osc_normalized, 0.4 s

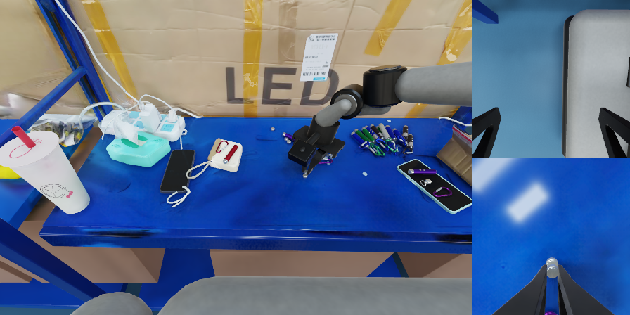R 451 -107 26, -16 13 -98, 64 77 0, 10. L 73 287 -375, 28 -1 -96, 0 -100 1, 89. Base. Camera 65 59 459, 70 2 -71, 1 -100 -1

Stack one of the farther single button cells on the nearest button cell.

[0.006, 0.003, -0.042, 0.002, -0.004, -0.002, 0.90, 0.000, 0.000, 0.000, 0.000, 0.000, 0.000, -0.98, 0.000, 0.000, 0.000]
